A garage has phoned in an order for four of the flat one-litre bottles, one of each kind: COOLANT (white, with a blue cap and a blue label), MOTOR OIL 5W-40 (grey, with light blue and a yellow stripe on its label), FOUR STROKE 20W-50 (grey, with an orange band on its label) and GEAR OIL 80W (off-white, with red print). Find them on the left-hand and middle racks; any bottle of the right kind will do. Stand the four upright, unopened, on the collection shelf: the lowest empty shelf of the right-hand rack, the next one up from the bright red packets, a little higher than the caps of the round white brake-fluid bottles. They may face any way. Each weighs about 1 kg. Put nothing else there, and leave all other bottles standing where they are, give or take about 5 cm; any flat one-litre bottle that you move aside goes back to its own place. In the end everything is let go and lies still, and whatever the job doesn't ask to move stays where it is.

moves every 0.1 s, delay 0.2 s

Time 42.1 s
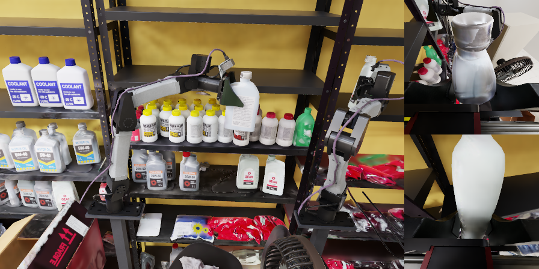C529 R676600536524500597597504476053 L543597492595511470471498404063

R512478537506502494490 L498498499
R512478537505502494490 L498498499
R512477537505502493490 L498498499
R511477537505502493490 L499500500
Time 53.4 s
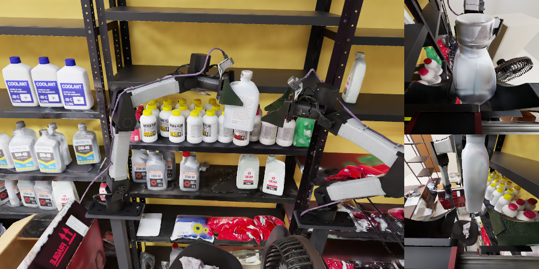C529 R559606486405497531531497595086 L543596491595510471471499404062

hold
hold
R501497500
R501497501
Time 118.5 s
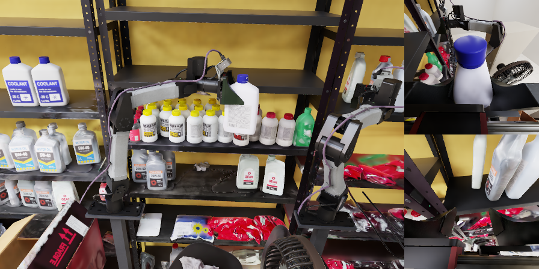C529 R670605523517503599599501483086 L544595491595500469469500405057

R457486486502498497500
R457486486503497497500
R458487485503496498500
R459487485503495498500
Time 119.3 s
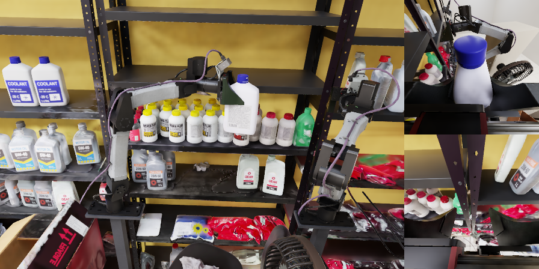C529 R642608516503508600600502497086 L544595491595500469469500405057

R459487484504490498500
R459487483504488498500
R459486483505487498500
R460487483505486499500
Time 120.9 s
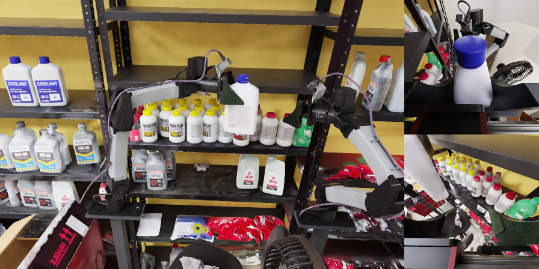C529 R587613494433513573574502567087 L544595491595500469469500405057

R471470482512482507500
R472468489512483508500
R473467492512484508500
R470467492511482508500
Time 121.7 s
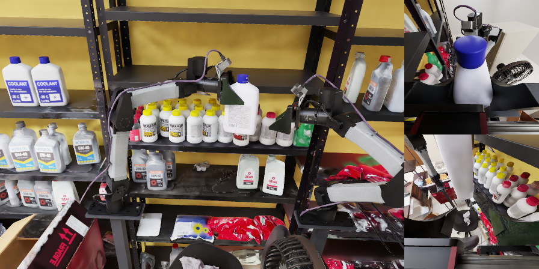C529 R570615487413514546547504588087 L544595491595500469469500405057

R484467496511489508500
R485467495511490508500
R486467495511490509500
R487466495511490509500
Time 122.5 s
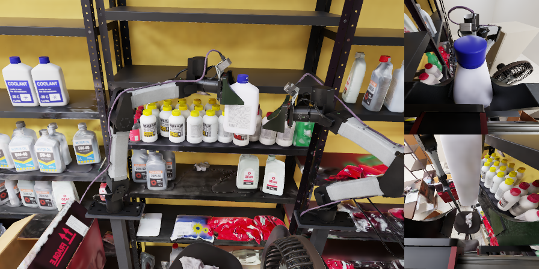C529 R563615488407512536536504593087 L544595491595500469469500405057

R497465493511495508500
R497465493511495508500
R497465493511495508500
R498467494510496508500
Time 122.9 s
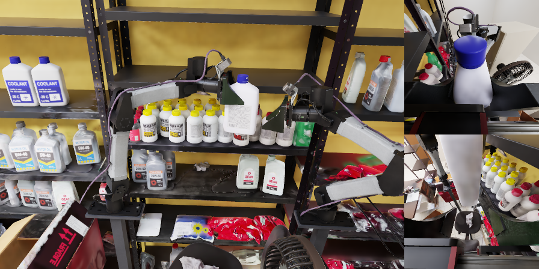C529 R562615488407512534535504594087 L544595491595500469469500405057

R499470496509498507500
R500476497507499505500
R500486499504500503500
R500494500
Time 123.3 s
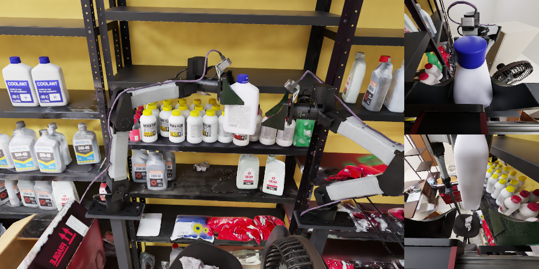C529 R561610487405506531531500595087 L544595491595500469469500405057

hold
hold
R501502501
R501502501
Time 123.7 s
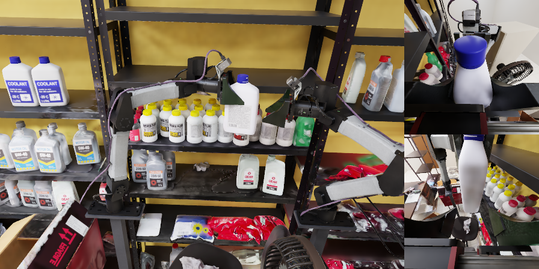C529 R561607486405502531530498595087 L544595491595500469469500405057

R501502501
R501502501
R501502501
R501502501
R500502501
R500502500
R500502500
R500502500
R500502500
R500502500
R490503504
R479504508
R470502513
R467500520
R477495520502504502500
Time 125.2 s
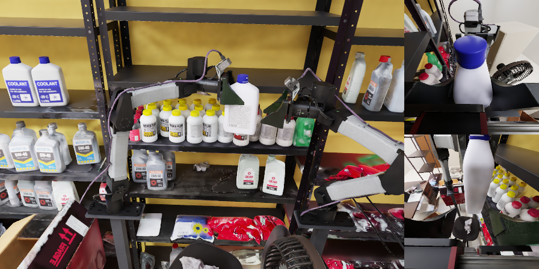C529 R557608485404504528528499596087 L544595491595500469469500405057

R481489518504505504500
R484486516505504505500
R482484513505503505500
R484487512504502504500
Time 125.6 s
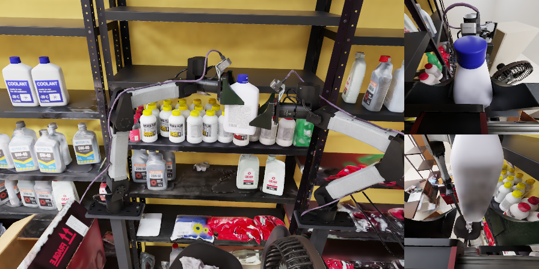C529 R549612489404508528528501596087 L544595491595500469469500405057

R486488511504503504500
R488487510504502504500
R489488510504502504500
R489488510503502504500
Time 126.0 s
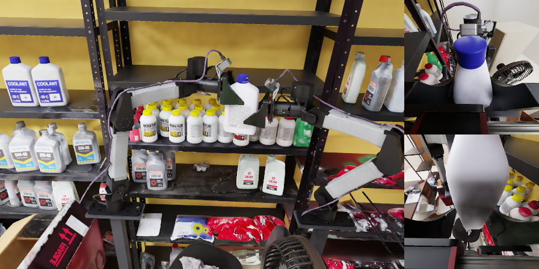C529 R544611490405507529529500596087 L544595491595500469469500405057

R489489509503502504500
R489489508503501504500
R492489507503501504500
R494489506503501503500
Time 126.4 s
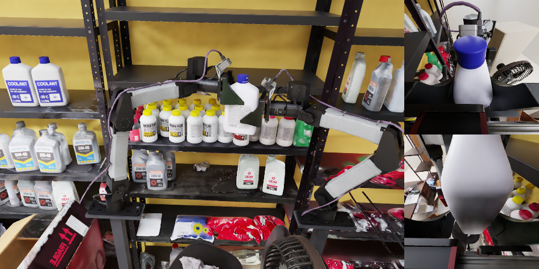C529 R541611492405507530530500596087 L544595491595500469469500405057

R496489505503501503500
R496490505503501503500
R497492505503501503500
R497493505503501503500
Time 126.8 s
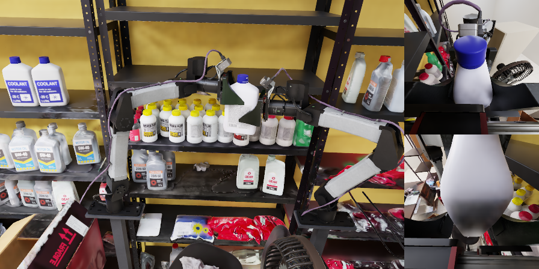C529 R540610492405506530530500595087 L544595491595500469469500405057

R497494504502501503500
R498495502
R499497501
hold
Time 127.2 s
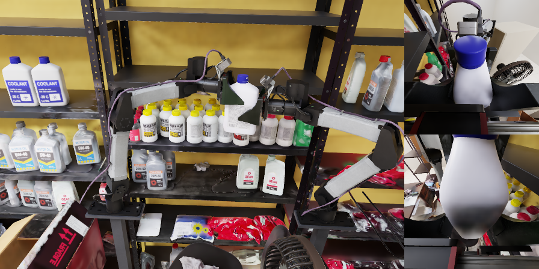C529 R540609493405504531531499595087 L544595491595500469469500405057

hold
hold
R500502500
R500502500
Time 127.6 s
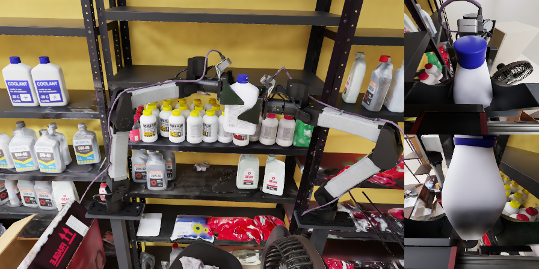C529 R539608493405502531531498595087 L544595491595500469469500405057

R500502500
R500502500
R500502500
R500502500
hold
R500502500
hold
R500502500
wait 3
R500502500500500499460
R500502500500500499460
R500502500500500499460
R501501501500500499460
R501501501500500499460
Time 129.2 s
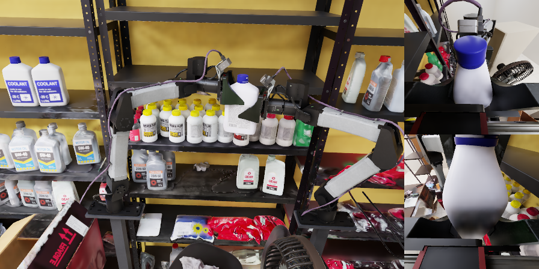C529 R539608493405502531530499595060 L544595491595500470470500405057

R501501501500500499460
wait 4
R500496499502500501490 L501503500500500501490
R500491499503500502490 L501506500499500502490
R500488499504500503490 L501508501499500503490
R501485500505500504490 L502510501498500504490
R501482500505500505490 L502512501498500504490
R502479500506500505490 L502514501497500505490
R501476499507500506490 L502516502497500506490
R501474499507500507490 L502517502497500506490
R501474498507500507490 L502517501497500506490
R501474499507500507490 L502517501497500506490
R501474499507500507490 L502517501497500506490
R502474500507500507490 L502517502497500506490
R502474499507500507490 L502517502496500506490
R501474499507500507490 L502517501497500506490
R501475498507500507490 L502516501497500506490
R501475499507500507490 L502516501497500506490
R501475499507500506490 L502516502497500506490
R501476499507500506490 L502516501497500506490
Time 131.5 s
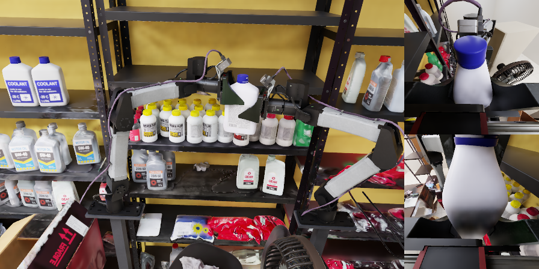C529 R539608493405502531531499595060 L544595491595500470470500405057

R501476499507500506490 L502516501497500505490
R501477499507500506490 L502516501496500505490
R501478499506500506490 L502516501496500505490
R501478499506500506490 L502516501496500505490
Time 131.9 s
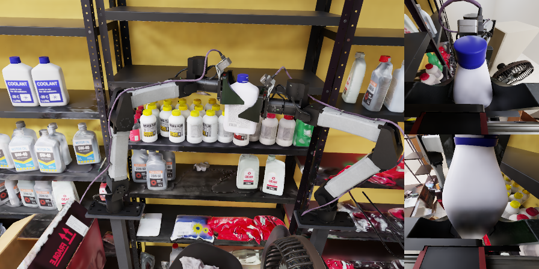C529 R539607493405502531531499595060 L544595491595501469469500405057

R501479499506500506490 L502516501497500505490
R501479499506500506490 L502516501497500505490
R501479499506500506490 L502516501497500505490
R501479499506500506490 L502515501497500505490
R501480499506500506490 L501515501497500505490
R501480499506500506490 L501515501497500505490
R501480500506500506490 L501515501497500505490
R501480500506500506490 L501515501497500505490
R501480499506500506490 L502514501497500505490
R500480499506500506490 L501514501497500504490
R500480499506500506490 L501512501497500504490
R501479500506500506490 L501512501498500504490
R500477500507500507490 L501509500498500503490
R500477499507499507490 L501508500498500503490
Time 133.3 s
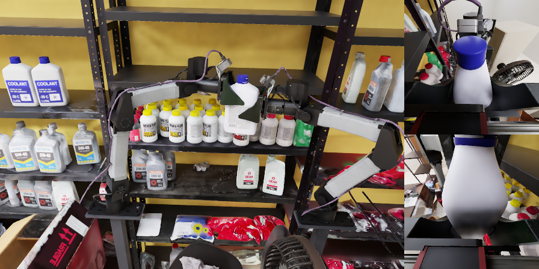C529 R540608493405504531531499595060 L544595491595501469469500405057

R499476499507499507490 L500508500498500503490
R500475500508499508490 L500507500498500503490
R499475500508499508490 L500507500498500503490
R499475500508499508490 L500506500498500503490
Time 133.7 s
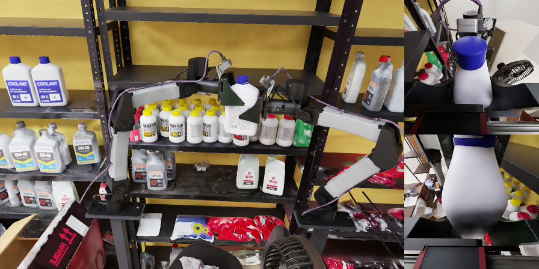C529 R540609493405505532532500595060 L544596491595501469469500405057

R498474499508499508490 L500505500498500502490
R498473499509499509490 L500504499
R498472499509499509490 L499503499
R498471500510499510490 L499502499
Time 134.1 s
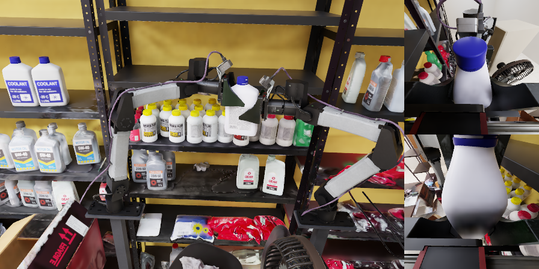C529 R540610493405507532532501595060 L544597492595502469469499405057

R498470500510499510490
R498469500510499510490
R498469500510499510490
R498482503506501507490 L497485496502501495531
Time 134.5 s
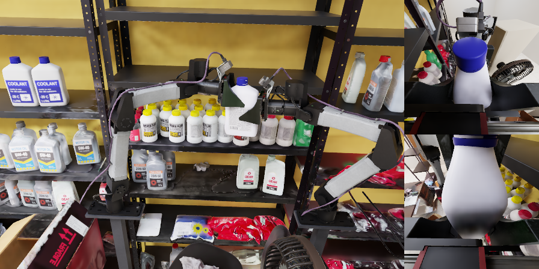C529 R540610493406508532532501595060 L544598492595502469469499405057

R498495507502502504490 L495470493506502490531
R498499509500503503490 L494463493508502488527
R496503510498503503490 L494442493514502479500
R494510511497503502490 L492426491517502474500
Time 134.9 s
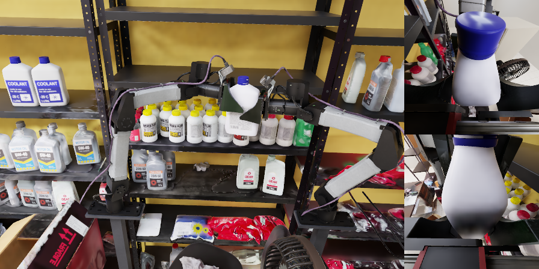C529 R541608492405506532532499595060 L544603492595508469470491405086

R494512512497503501490 L492426491517502473500
R494512512497503501490 L492426491517502473500
R494513512497503501490 L492426491517502473500
R494513512497503501490 L492427491517502474500
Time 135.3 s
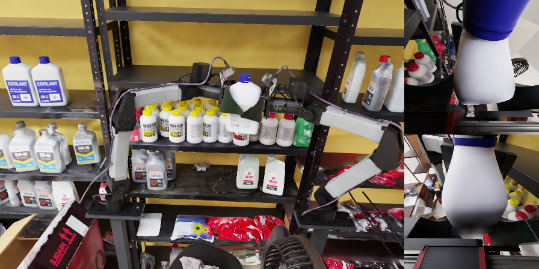C529 R541607492405505532532499595060 L544605492595509469470490405087

R494512511497503501490 L491427491517502474500
R494512511497503501490 L491429491516502475500
R503512508497503501490 L481436495515502477500
R513510503 L472449500514501481500
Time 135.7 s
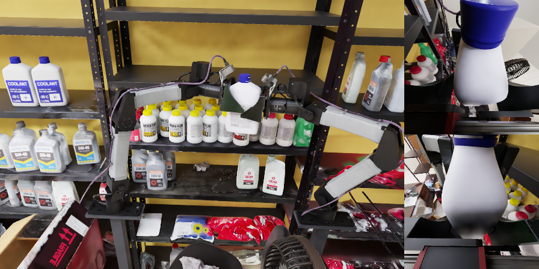C529 R541607492405505532532500595060 L545601491595506469469494405087

R527504498 L464467509511500486500
R539497493501503502490 L459480514510501489500
R549492494501506503490 L458492516507501493500
R551489496501508503490 L461501515503502498500
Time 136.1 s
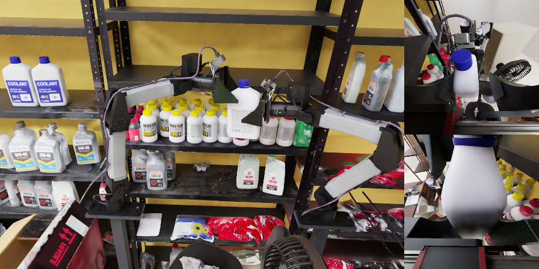C529 R544613493406509532532503595060 L537591491595499469469503405087

R548491499501510503490 L468510516500501501500
R541496496500508501490 L474520520497500504500
R537501496498508501490 L480526519495500505500
R537504499497509500490 L484523516495500505500
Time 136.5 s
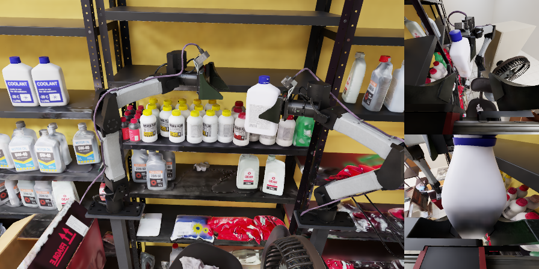C529 R562609496412506547547503588059 L524590495595499469469505405088

R538504502498512501490 L490514510498500502500
R538502503498513501490 L494507505
R538500503499514501490 L497505504
R537499503499515501490 L498504505
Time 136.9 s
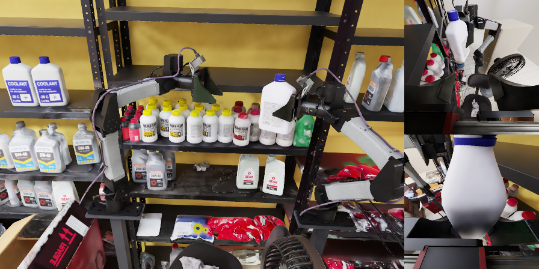C529 R577608499422506562562505578059 L520595499595502469469498405088

R537496503500516501490 L499504506
R537493502501516501490 L499504507
R537490502502516501490 L500502506
R537487501504517501490 L500499505502499498500
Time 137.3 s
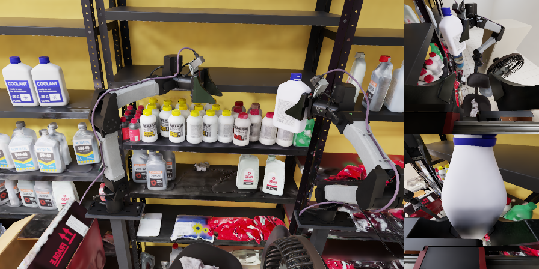C529 R592608502438506578579506562059 L519596499595503468468497405088

R536484500505516500490 L501497503502500498500
R536481499505516500490 L501497502
R536480499506516499490 L501498501
R536479499506516498490
